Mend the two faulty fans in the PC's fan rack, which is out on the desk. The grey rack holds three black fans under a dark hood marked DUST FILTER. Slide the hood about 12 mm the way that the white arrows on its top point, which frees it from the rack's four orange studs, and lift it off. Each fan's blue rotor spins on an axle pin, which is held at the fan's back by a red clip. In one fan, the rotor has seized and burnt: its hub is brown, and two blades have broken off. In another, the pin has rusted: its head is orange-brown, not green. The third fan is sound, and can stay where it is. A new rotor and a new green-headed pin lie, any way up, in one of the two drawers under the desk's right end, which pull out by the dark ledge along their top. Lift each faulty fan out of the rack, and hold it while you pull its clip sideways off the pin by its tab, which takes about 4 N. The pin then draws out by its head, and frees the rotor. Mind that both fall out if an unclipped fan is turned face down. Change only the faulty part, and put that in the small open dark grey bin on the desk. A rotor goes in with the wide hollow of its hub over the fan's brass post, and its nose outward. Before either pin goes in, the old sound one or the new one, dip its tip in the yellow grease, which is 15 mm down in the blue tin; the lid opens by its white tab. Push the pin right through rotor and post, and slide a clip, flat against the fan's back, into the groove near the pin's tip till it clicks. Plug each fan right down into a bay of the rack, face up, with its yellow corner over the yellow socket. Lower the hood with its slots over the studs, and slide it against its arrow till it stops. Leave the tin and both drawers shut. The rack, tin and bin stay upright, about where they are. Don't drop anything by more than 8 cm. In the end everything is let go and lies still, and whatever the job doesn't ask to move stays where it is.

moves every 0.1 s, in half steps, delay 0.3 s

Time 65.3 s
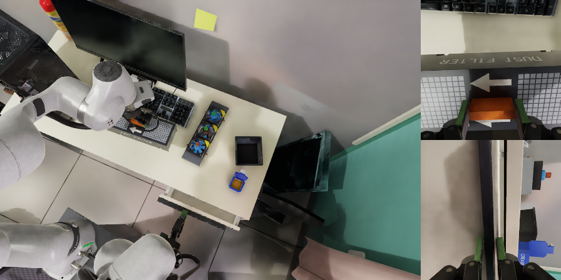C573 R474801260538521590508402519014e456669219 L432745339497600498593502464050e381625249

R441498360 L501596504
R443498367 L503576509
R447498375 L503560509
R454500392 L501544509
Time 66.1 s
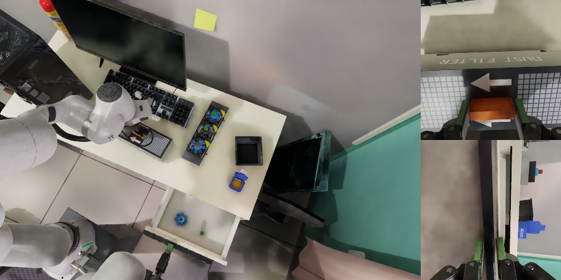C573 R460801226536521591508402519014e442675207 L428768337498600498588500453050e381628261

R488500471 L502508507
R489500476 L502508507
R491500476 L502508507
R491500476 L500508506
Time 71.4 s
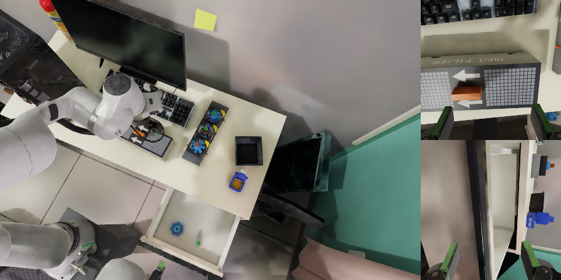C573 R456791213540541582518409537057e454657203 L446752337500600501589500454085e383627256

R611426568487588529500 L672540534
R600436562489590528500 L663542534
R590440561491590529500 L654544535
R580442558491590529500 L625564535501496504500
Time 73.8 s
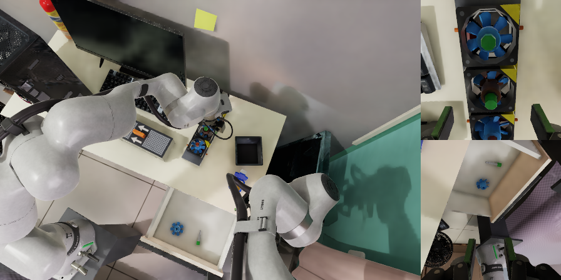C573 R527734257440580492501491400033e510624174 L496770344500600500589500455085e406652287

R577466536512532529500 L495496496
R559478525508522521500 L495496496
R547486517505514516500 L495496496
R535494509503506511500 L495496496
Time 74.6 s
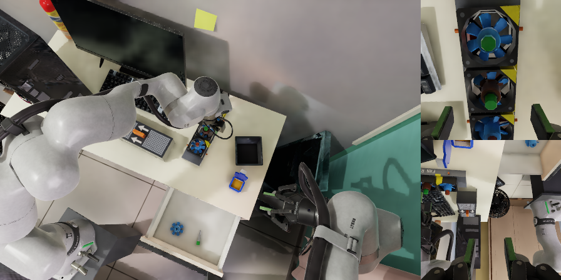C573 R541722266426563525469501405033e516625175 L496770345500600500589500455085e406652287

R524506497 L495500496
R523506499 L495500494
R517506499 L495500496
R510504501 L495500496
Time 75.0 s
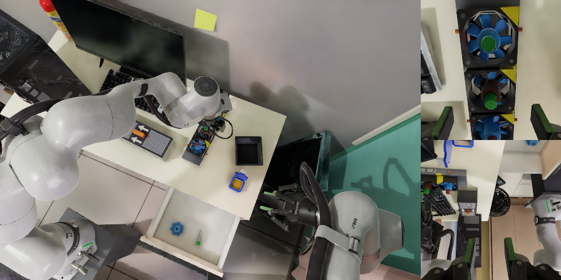C573 R542722266426562525468501405033e516625175 L496769345500600500589500455085e406651287

hold
R498498499
R496496499
R494496498
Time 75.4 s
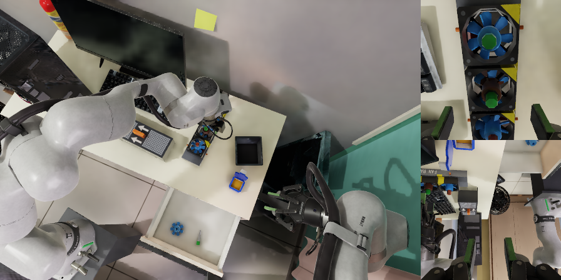C573 R545723266424560525469500405033e519626177 L496769344499600500589501455085e406651286

R495496496
R495496496
R495496496
R495496496
R495496496
R495498496
R495500496
R495502496
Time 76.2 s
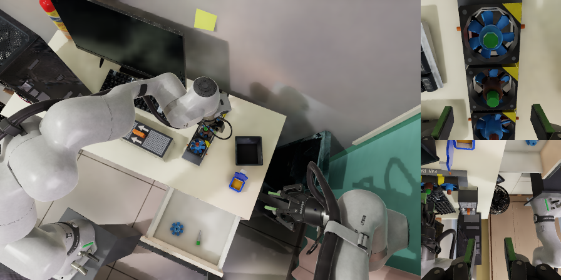C573 R545722266424560525469500405033e519626178 L495769344499600500589501455085e406651286

R495504496
R497504497
R498504499
hold
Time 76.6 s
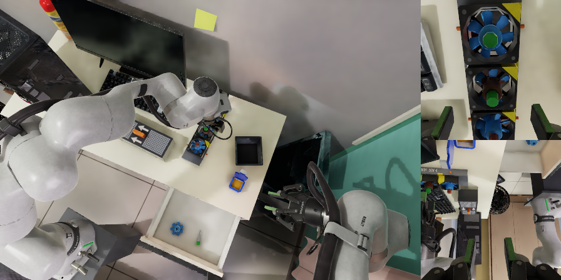C573 R545722266424560525469501405033e519625177 L496769344499600500589501455085e406651286

hold
hold
hold
hold
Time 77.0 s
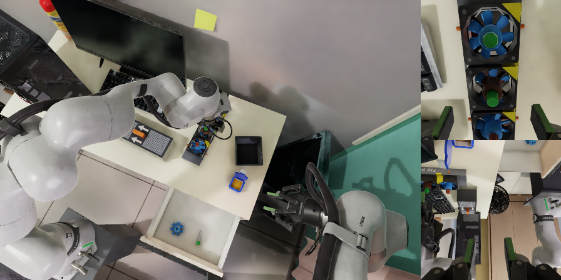C573 R544722266424560525469500405033e518625177 L496769344499600500589501455085e406651286

L502516501
L501530503
L501550503
L504564508
L507572511
L510574514
L510562514505500497500
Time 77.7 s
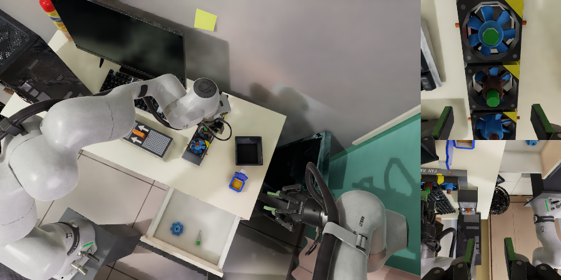C573 R544722266424561525469501405033e518625177 L495772343498600498589501455085e406652287

L512550516507502498500
L512532516507502498500
L512520516507502498500
L512514516507502498500
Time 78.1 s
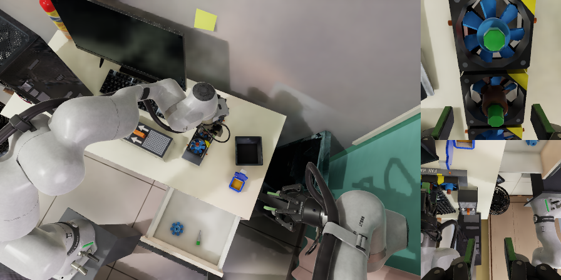C573 R544722266424561525469501405033e518625177 L494781343499600497590499455085e407655290

L512512516509502499500
L512512516507502498500
L510512516506500500500
L509512511
L508512509
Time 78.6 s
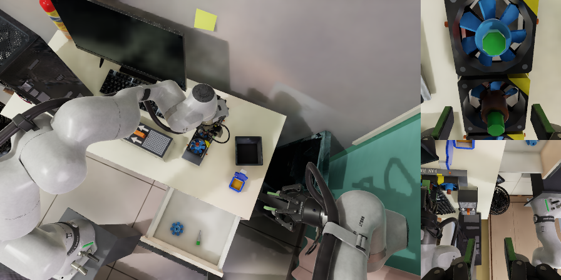C573 R544722266424561525469500405033e518625177 L495782343500600497589499455085e408656290

L508508507
L508504507
L506500506
L503498505
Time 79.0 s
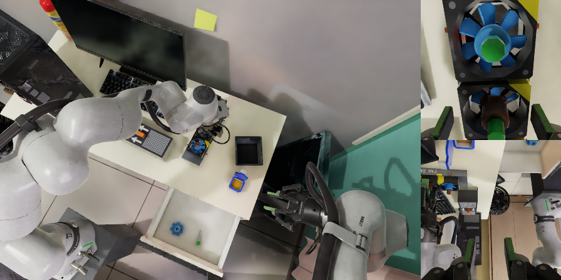C573 R544722266424561525469500405033e518625177 L495783344499600499589500455085e409657290

hold
hold
L497498497
L497498497
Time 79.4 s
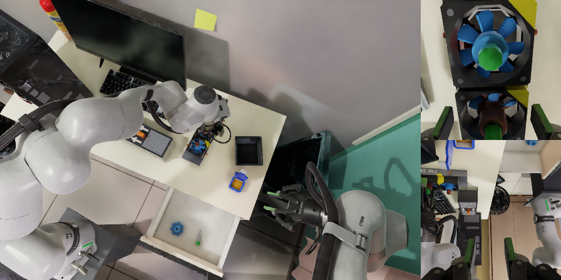C573 R544722266424561525469500405033e518625177 L496783345500600500589500455085e409658290

L497498497
L497498497
L497498497
hold
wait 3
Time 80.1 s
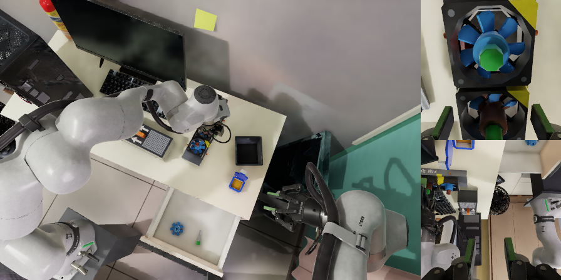C573 R544722266425561525469500405033e518625177 L496783345500600500590500455085e409658290

hold
L501498498500502500460
L501498498500502500460
L501498498500502500460
L498500499500500500460
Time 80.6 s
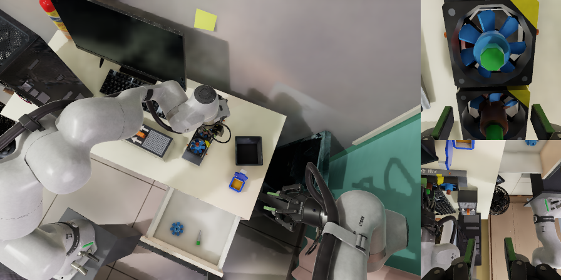C573 R544722266425561525469500405033e518625177 L496783345499600500590500455084e409658290

L497500501500500500460
L497500501501500498460
L496492499
L494484498
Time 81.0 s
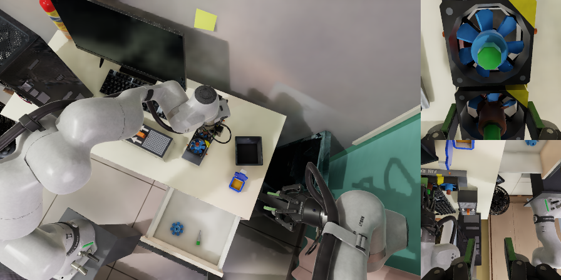C573 R544722266425561525469500405033e518625177 L496783344499600499589500455073e409657290

L494468498
L493450496
L493424496
L494402494
L488370484498506499490
L486346472496512499490
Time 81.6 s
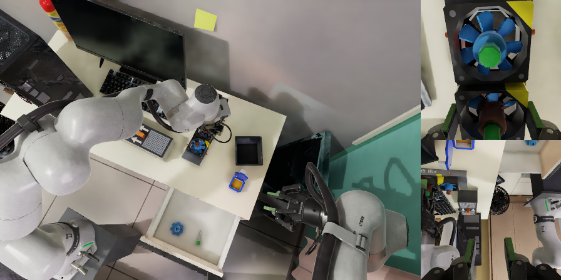C573 R544722266425561525469500405033e518625177 L496781345499600500589501455073e409656289

L473348439496540499490
L461362408497566497490
R485506508503500511500 L446388377496586499490
R470514516507500523500 L431410359496598499490
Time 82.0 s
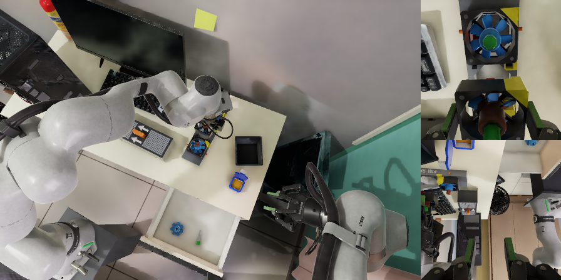C573 R544722266425561525469500405033e518625177 L496760344498600502587502450073e404647282

R439530535516500549500 L422420352496602501490
R413544557524500570500 L419422356498604499490
R398558571530500580500 L419424364500602500490
R394568578531500583500 L423426371503598499490
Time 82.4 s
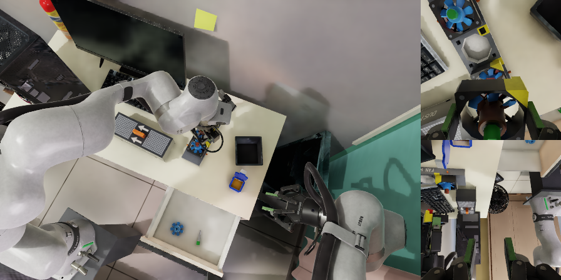C573 R540722266421556525469499405033e521627180 L492744327500600500554500416073e396636269

R392560578526502571500 L428434388504586499490
R395546574524502558500 L435440400504578499490
R397524569519504539500 L445450420503564499490
R396506566518506524500 L456460432501552496490
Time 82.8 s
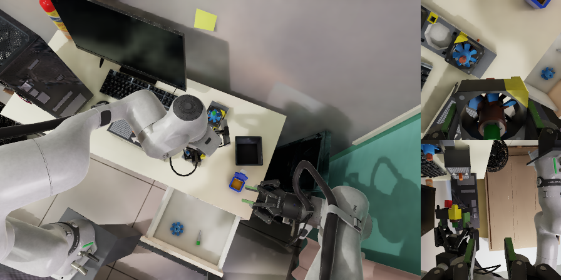C573 R522730274406520528470497405033e528632191 L484733307499600499505499400073e389627250

R400492559514506515500 L469472451499538496490
R404490552512508508500 L477480466499528496490
R419494544510510503500 L485488481499516496490
R434496536510510503500 L491492489498508493490
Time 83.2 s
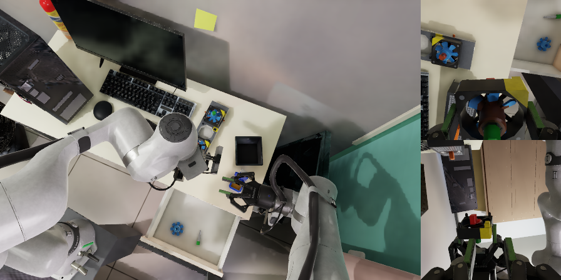C573 R505734282404503527473496404033e532638202 L478726297498600501475500403073e384624236

R456494528510512501500 L494496492496504492490
R474492523510512501500 L494496494496504492490
R490492518510512501500 L495496494498504493490
R502492515508512502500 L496494492498504493490
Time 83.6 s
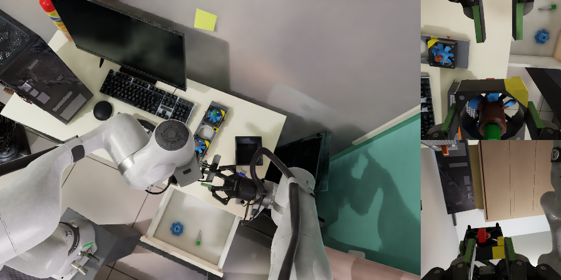C573 R492734287403502526474496403033e529637204 L477725295497600501470500405073e382624232

R505494516508512502500 L497494495
R505494516508512502500 L497496497
R505494516508512502500
R505494516508512502500
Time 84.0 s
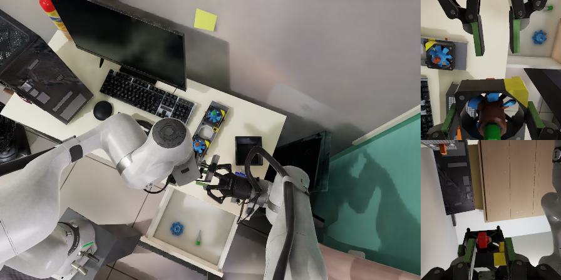C573 R490734287403502526474497404033e527637204 L477725294499600500469499405073e382624231

R505496510508510502500
R503498505506506502500 L504502501
R503498503 L504502501
R504498501 L504502501
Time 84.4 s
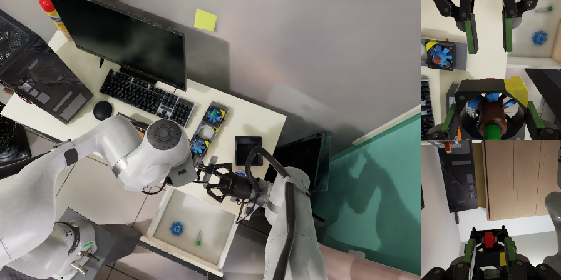C573 R490734289404501529471498404033e527637204 L476724294500600500468501405073e381624229

R504498501 L504502501
L504502501
L504502501
L504502501
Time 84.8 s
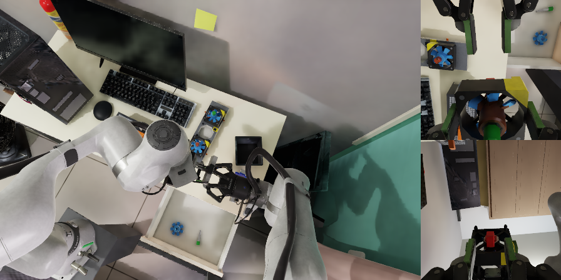C573 R490733289405500531469500405033e527637204 L476724294500600501468501405073e381624229

L504502501
L504502501
hold
L504502501
R487502502
R473502506
R461502511
R450504514
R443506514 L502496501
R443506514 L502496501
R452504512 L502496501
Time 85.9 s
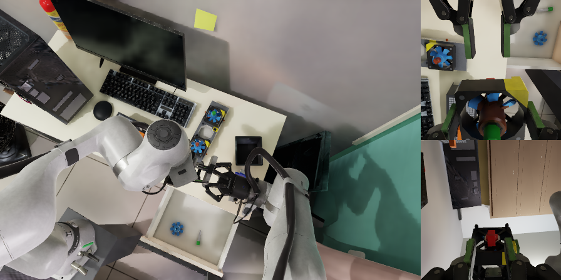C573 R488733290405499532468500405033e527637204 L476725294500600500468500405073e381624229

R459504510
R473504506
R482504503
R487502502
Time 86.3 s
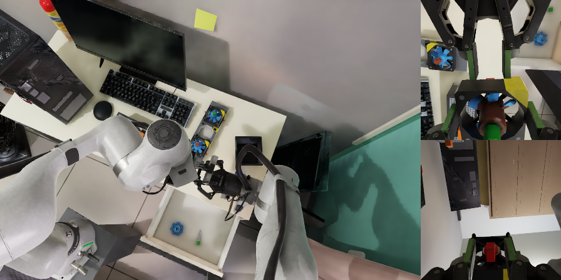C573 R482733292405499531469499405033e525637205 L476725294501600500468500405073e381624230

R489502503
R489502501
R491500501
R494500500
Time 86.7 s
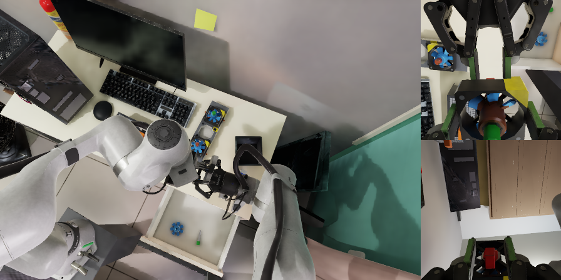C573 R480734293405499531469499405033e525637205 L477725294501600500468501405073e381624230

hold
hold
hold
hold
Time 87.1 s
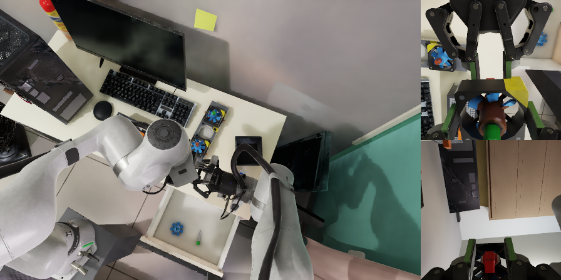C573 R479734293405500531469500405033e524637205 L477725294501600500468500405073e381624230

hold
R502500501500500500483
R502500501500500500483
R502494501500500500484
R502488501
R502484501
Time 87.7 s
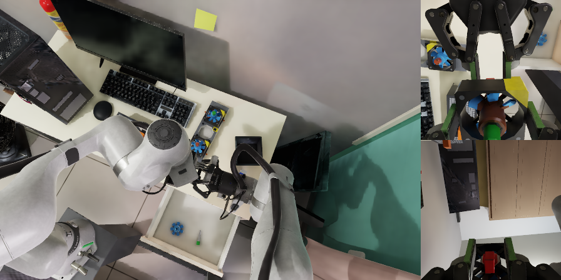C573 R479734293405500531469500405027e524637205 L476725294500600500468500405073e381624230

R502482501
R503486499
R503490499
R501494498
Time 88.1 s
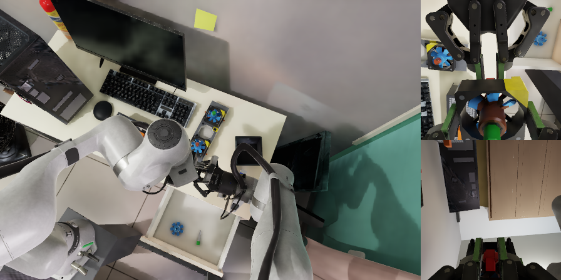C573 R479733293405500531469501405017e524636204 L476725294500600500468500405073e381624230

R503496499
hold
R502496501
R502496501
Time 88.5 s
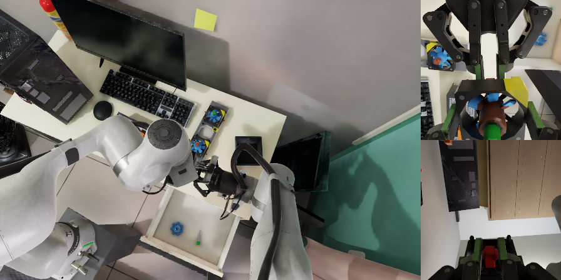C573 R479732293405500531469501405017e523636203 L476725294500600500468500405073e381624230

R502496501
R502496501
R502496501
hold
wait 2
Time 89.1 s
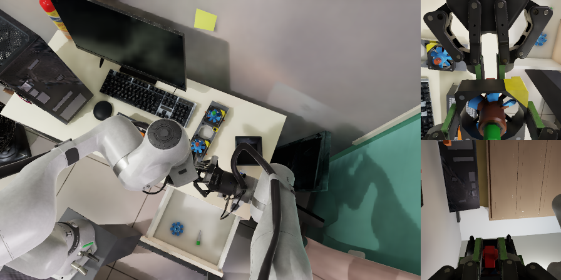C573 R479731293405500531469500405017e523635203 L476725294500600500468500405073e381624230

hold
R502500501500500500483
R502500501500500500483
R500500500500500500483
R500500500500500500488
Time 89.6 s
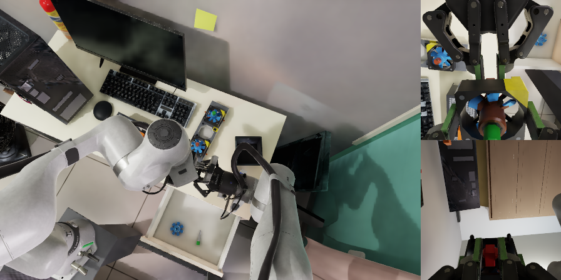C573 R479731293405500531469500405017e523635203 L476725294500600500468500405073e381624230

R500500500500500500488
R500500500500500500488
R505500497
R512500495
R519500493
R524502491
R531502489
R538504485 L496504501
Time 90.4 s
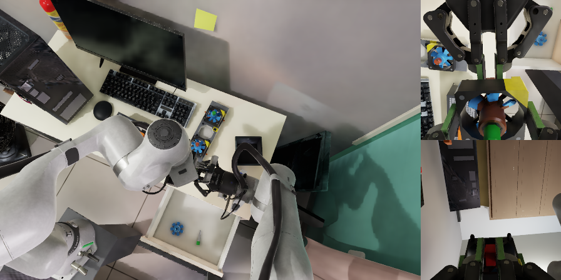C573 R480731293405500531469500405012e523635203 L477724294501600500468500405073e381624230

R555506479 L494506500
R569508473 L494506500
R561506473 L496504501
R545506476501494498490
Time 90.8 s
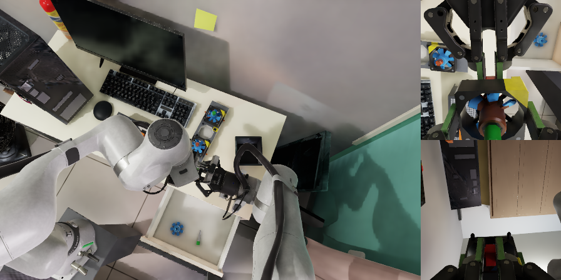C573 R482730293405499532468500405012e524635203 L477724294501600500468501405073e381624230

R522506484501492498490
R506504487501490498490
R501508490499490496490
R501510490499490496490
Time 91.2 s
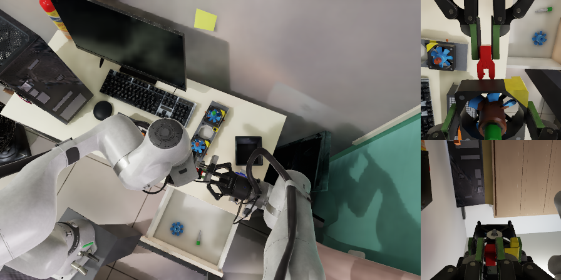C573 R491730290406499535465499406012e526635202 L476724294500600500468500405073e381624230

R500510492499492496490
R500510492499492496490
R502510494499494497490
R501508496
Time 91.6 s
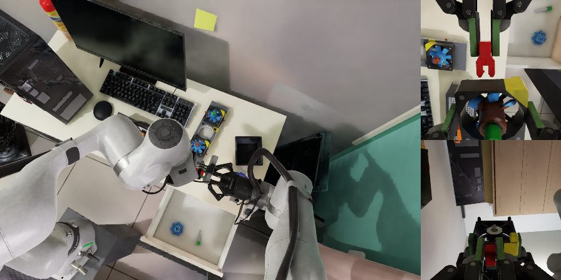C573 R491730290406499534466500406012e527635201 L476725294500600500468500405073e381624230

R503506499
R500506500
R499506502
R497504501
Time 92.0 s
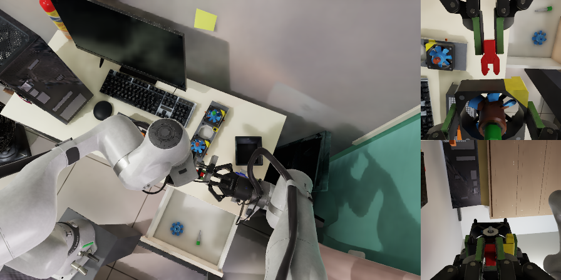C573 R491731289405500532468500405012e527635201 L476725294500600500468500405073e381624230

R497504501
R499504502
R499502502
hold
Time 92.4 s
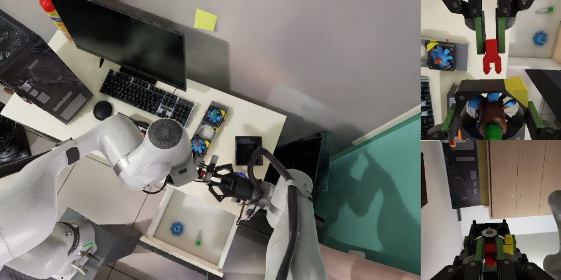C573 R491731289405500531469499405012e527636202 L476725294500600500468500405073e381624230

hold
hold
hold
hold
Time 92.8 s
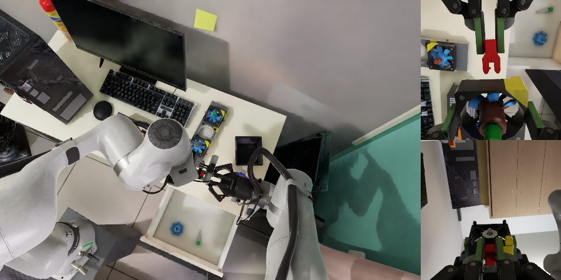C573 R491731289405500531469499405012e528636202 L477725294500600500468500405073e381624230

R516500495
R535500488
R579500474
R619498461
R649494452499500491490
R663490446495502484490
R660480443488502465490
R648468441482502448490
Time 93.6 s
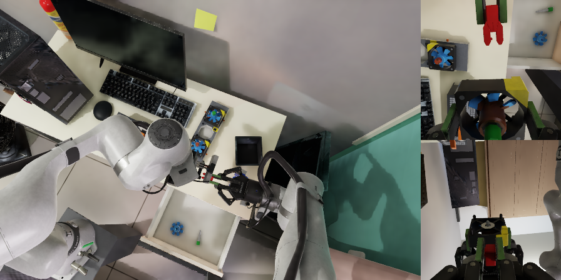C573 R505732283405502530470500405012e530636200 L477725294500600500468500405073e381624230

R630452440477502432490 L506520495
R619440441475502419490 L510538495
R609432438475504413490 L524588489499504502490
R607432437475504411490 L539632483499506502490
